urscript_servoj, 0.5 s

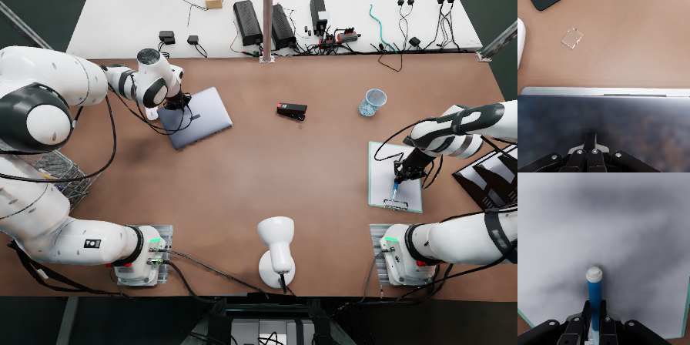R joints 4 6 -15 -158 10 138 2, 255 -558 29, -40 17 -90, -39 -92 0, 13. L joints -3 25 -8 -120 18 152 -54, 604 414 80, 15 7 -99, 47 -88 0, 0. Camera -11 34 933, 32 2 -95, 0 -100 -2
servoj([0.0680, 0.1054, -0.2599, -2.7592, 0.1809, 2.4038, 0.0430]) # right
rq_move(217) # right
servoj([-0.0477, 0.4292, -0.1439, -2.0966, 0.3161, 2.6450, -0.9414]) # left
rq_move(255) # left

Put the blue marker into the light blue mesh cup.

servoj([0.0578, -0.0897, -0.2753, -2.7757, 0.0747, 2.2388, 0.1273]) # right
rq_move(255) # right
servoj([-0.0573, 0.5562, -0.1139, -2.0189, 0.3585, 2.6963, -0.9379]) # left
